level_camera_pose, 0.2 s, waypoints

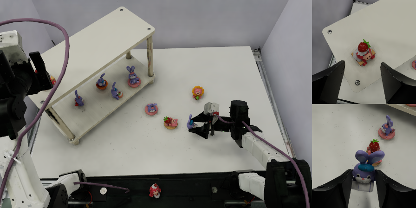R 147 839 401, -94 25 23, 22 -6 97, 38. L -352 518 402, -21 43 88, 97 0 23, 64. Camera 952, 0 86 51, 100 0 0
R537710350406525523522494597038 L412629350479543588597500523064

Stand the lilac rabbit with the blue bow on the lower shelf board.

R537706349406526521521499598000 L412630351479544588597501522064
